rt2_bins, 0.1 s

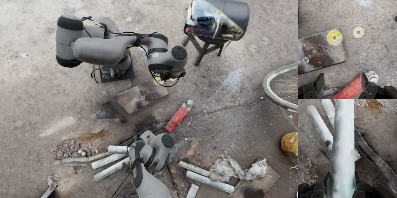R 40 -136 166, -40 -7 -91, 24 95 -18, 47. L 289 241 283, 0 0 -100, 100 0 0, 71. Camera 88 -129 1465, 4 23 -97, 98 -18 0

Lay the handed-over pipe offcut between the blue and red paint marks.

0 142 144 131 130 126 109 234 128 128 128 128 128 128 51
